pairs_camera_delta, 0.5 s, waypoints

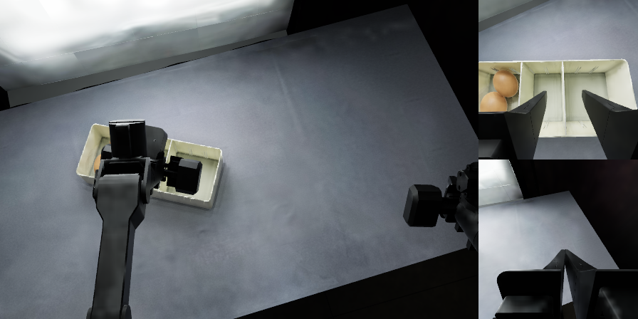R 340 37 729, 2 -47 88, 100 2 -1, 0. L -157 5 924, 11 -19 97, 98 19 -7, 45. Camera 974, 0 -33 -94

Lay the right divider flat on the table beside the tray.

R: position x=+1 y=+0 z=+0 rotation rx=+0.0 ry=-0.1 rz=+0.0 | L: position x=+1 y=+10 z=+29 rotation rx=+0.0 ry=+0.0 rz=+0.4 grip=-20
